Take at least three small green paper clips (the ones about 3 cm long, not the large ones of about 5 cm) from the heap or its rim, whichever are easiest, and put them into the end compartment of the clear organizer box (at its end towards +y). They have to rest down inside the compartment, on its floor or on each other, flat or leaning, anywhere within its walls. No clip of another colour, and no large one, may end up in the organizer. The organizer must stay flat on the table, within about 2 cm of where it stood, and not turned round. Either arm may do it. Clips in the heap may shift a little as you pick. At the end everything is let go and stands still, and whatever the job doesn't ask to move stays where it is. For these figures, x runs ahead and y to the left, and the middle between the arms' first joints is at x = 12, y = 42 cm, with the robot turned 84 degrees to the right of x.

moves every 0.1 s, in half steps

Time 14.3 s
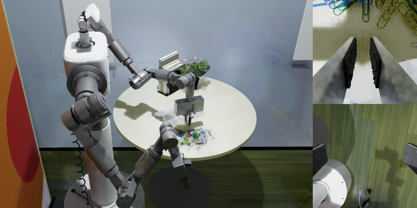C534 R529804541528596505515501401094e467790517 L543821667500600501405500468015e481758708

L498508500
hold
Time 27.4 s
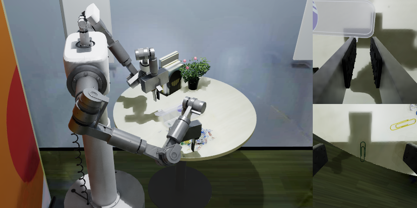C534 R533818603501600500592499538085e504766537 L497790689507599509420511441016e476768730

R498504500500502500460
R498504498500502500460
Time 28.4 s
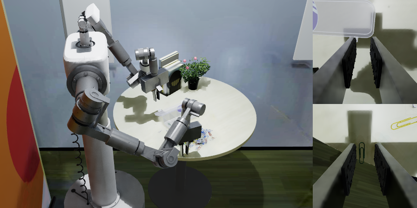C534 R533820603502600500593499537021e501770539 L497790689507599509420511441016e476768730

R496506499
R498504498
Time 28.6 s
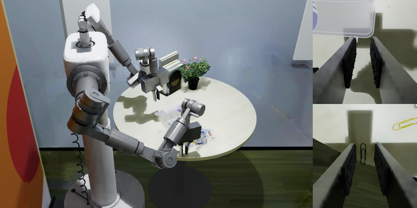C534 R533820603501600500593499537021e500770539 L497790689507599509420511441016e476768730

R500504500
R500506500
R500506498
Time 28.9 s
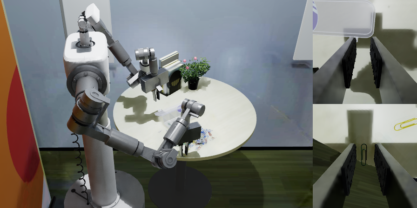C534 R533821603501600500593499537021e499771539 L497790689507599509420511441016e476768730

R500506500e488510511
R500504500e486512512
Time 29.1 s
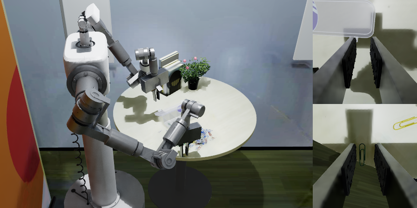C534 R533821603502600500593498537021e499771540 L497790689507599509420511441016e476768730

R498506502
R498506500
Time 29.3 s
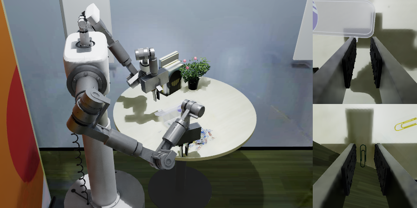C534 R533822603501600500593499537021e498772540 L497790689507599509420511441016e476768730

R498506500
R500504500
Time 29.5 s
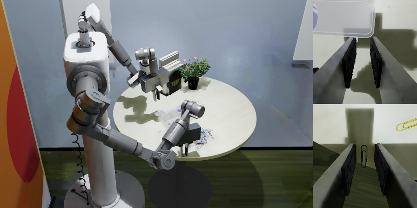C534 R533822603501600500593499537021e497773540 L497790689507599509420511441016e476768730

R500500500
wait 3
R500500500500500500486
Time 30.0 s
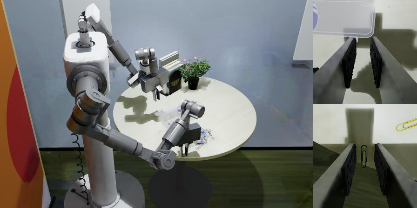C534 R533822603501600500593499537016e497773540 L497790689507599509420511441016e476768730

R500500500500500500486
hold
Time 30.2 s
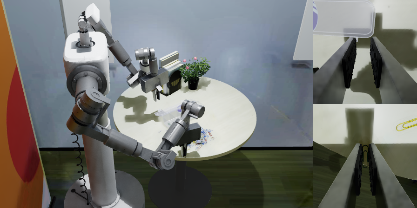C534 R533822603501600500593499537006e497773540 L497790689507599509420511441016e476768730

hold
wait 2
R499490504500500500506
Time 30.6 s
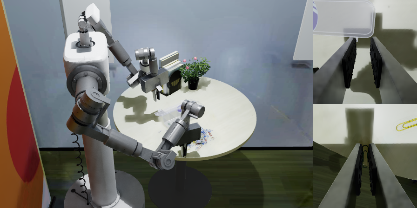C534 R533822603501600500593499537006e497772541 L497790689507599509420511441016e476768730

R499478508
R495466524
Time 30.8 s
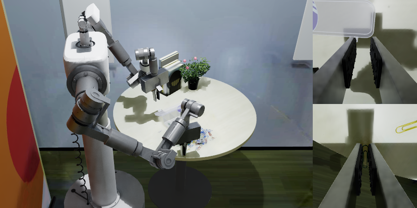C534 R532820604501600499593499536006e498772542 L497790689507599509420511441016e476768730

R493456539
R486446569508494503500
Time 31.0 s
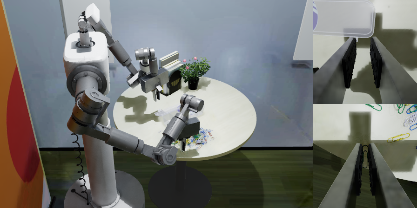C534 R531815609501600501593499537006e499770547 L497790689507599509420511441016e476768730

R484442589515490506500e505478569
R483440597517490508500e500478575
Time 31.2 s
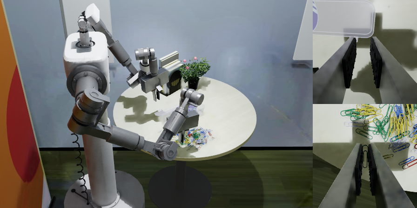C534 R529809619498600507591499540006e500767554 L497790689507599509420511441016e476768730

R481440596517490508500
R481438596517490508500
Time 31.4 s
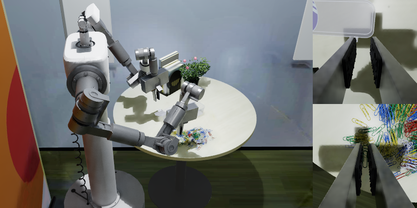C534 R528804626495599511590500543006e500765559 L497790689507599509420511441016e476768730

R481440596517490508500
R483440597517490508500
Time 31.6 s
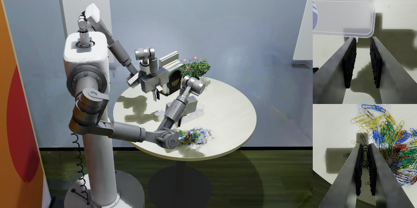C534 R526798636491598517589500546006e501761566 L497790689507599509420511441016e476768730

R483438597517490508500
R484444585517490508500
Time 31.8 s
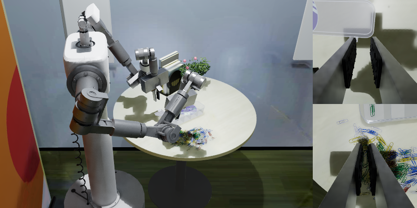C534 R523791648486596524587500550006e502756573 L497790689507599509420511441016e476768730

R486454573517490508500
R493476539509494505500e494486527
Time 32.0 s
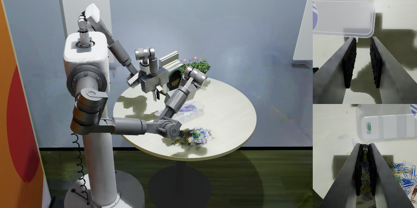C534 R522786655483594528585500553006e502753577 L497790689507599509420511441016e476768730

R499492510e494498513
hold
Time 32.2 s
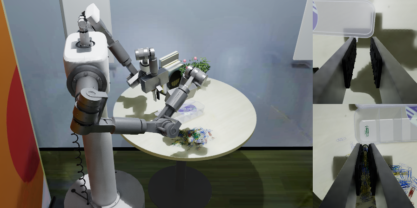C534 R523785656483594529585499553006e501752578 L497790689507599509420511441016e476768730

hold
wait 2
R494516511e493506505
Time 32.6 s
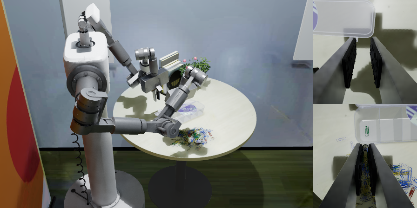C534 R522786656483594529585499553006e501753578 L497790689507599509420511441016e476768730

R484562540500496502500e477516517
R471612567502490502500e460528529
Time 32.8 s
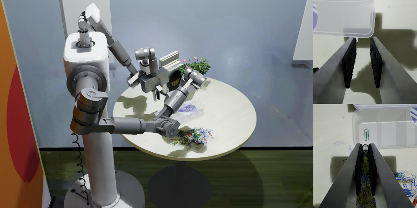C534 R521791659482594529584500554006e499754580 L497790689507599509420511441016e476768730

R460636573500488500500e449534535
R457630561498490500500e451528534
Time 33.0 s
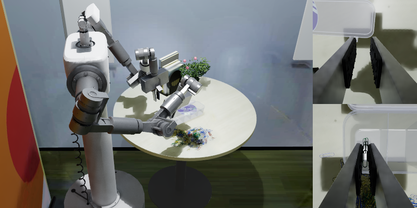C534 R518806667480594528582500558006e494757583 L497790689507599509420511441016e476768730

R468586538500494498500e467518522
R486534514e487508508
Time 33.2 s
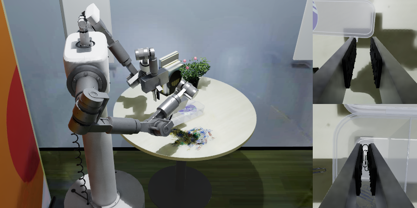C534 R513817672480594527580500560006e490760586 L497790689507599509420511441016e476768730

R497508504
hold
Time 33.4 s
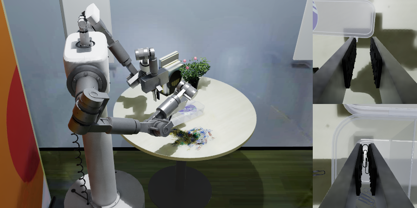C534 R513817672480594527580500560006e489761586 L497790689507599509420511441016e476768730

hold
hold
R500496500500500502514
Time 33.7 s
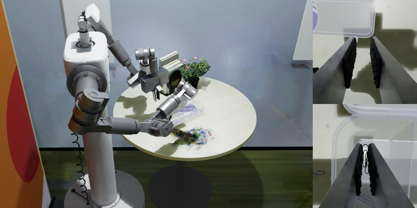C534 R513817672480594527580500560006e489761586 L497790689507599509420511441016e476768730

R500494500498500502509
R505474497
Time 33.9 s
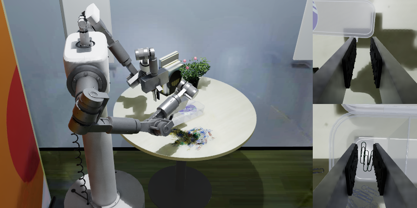C534 R514816671480594527580500560016e490759586 L497790689507599509420511441016e476768730

R507454493
R514432486
